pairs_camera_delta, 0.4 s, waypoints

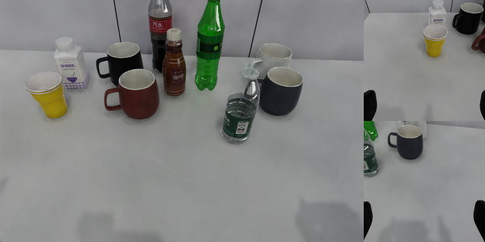R 279 52 249, -1 -28 96, 100 -6 -1, 100. L -330 22 263, 4 -24 97, 100 4 -3, 100. Camera 398, 2 -72 -70

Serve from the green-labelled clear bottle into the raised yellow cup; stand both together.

R: position x=-91 y=-48 z=+108 rotation rx=+4.7 ry=-14.9 rz=-9.3 | L: position x=+19 y=-66 z=+136 rotation rx=+6.2 ry=+1.7 rz=+1.9
